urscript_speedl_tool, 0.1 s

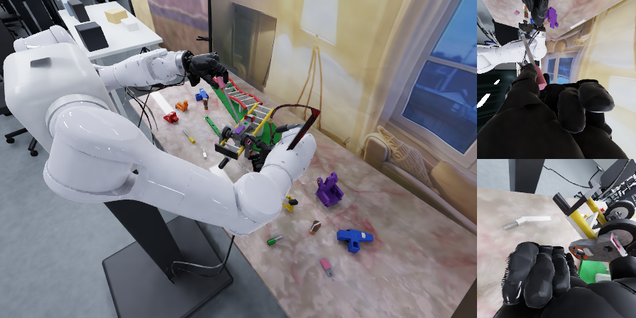R 30 649 595, -86 1 50, 0 -100 1, 87, tips -52 -98 181, -52 -208 188, -18 -134 104, -4 -136 98, 14 -135 95. L -57 400 693, 37 34 -86, 88 -44 20, 15, tips 16 142 191, 13 167 180, 1 131 108, 14 131 99, 30 132 94. Camera 773, 0 75 66, 100 0 0

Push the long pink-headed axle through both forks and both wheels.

speedl(in_tool([0.000, 0.000, 0.000, 0.03, 0.02, 0.01]), a=5) # right
rq_move(85) # right
set_thumb([0.109, -0.081, 0.023]) # right
set_index([0.128, 0.090, 0.016]) # right
set_middle([0.000, 0.000, 0.000]) # right
set_ring([0.000, 0.000, 0.000]) # right
set_little([0.000, 0.000, 0.000]) # right
speedl(in_tool([0.000, 0.000, 0.000, 0.00, 0.00, 0.00]), a=5) # left
rq_move(242) # left
set_thumb([0.000, 0.000, 0.000]) # left
set_index([0.000, 0.000, 0.000]) # left
set_middle([0.000, 0.000, 0.000]) # left
set_ring([0.000, 0.000, 0.000]) # left
set_little([0.000, 0.000, 0.000]) # left
